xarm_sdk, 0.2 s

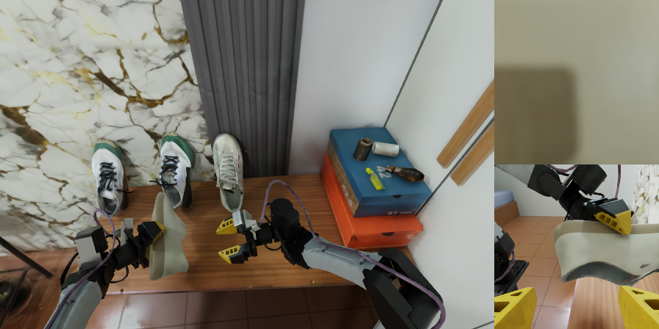R 269 56 240, -9 99 -6, 100 9 1, 58. L 326 243 182, 60 -71 -37, 17 -34 93, 85. Camera -56 4 872, 69 -5 -72, -8 -100 -2
right.set_servo_cartesian([268.7, 55.7, 240.3, 171.6, -86.4, 103.7])
right.set_gripper_position(519)
left.set_servo_cartesian([326.4, 243.3, 181.7, 111.7, -4.6, 38.2])
left.set_gripper_position(766)

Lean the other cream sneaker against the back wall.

right.set_servo_cartesian([260.9, 77.0, 238.8, 128.1, -86.9, 151.6])
right.set_gripper_position(522)
left.set_servo_cartesian([332.9, 236.9, 228.3, 100.9, -8.5, 36.6])
left.set_gripper_position(397)
